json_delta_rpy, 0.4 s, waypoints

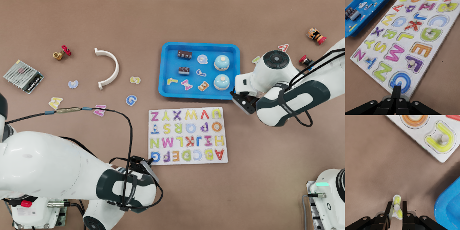R 314 -249 18, 0 0 -100, 73 69 0, 19. L 90 139 26, 62 -32 -71, -73 -57 -38, 1. Camera -110 23 1043, 35 3 -93, 1 -100 -3

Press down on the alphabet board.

{"right": {"position": {"x": -2.1, "y": -1.3, "z": 25.3}, "rotation": {"roll": 0.0, "pitch": 0.0, "yaw": -0.8}, "grip": 0.00}, "left": {"position": {"x": -1.8, "y": -4.6, "z": -5.6}, "rotation": {"roll": -0.9, "pitch": 0.1, "yaw": -1.0}, "grip": 0.00}}
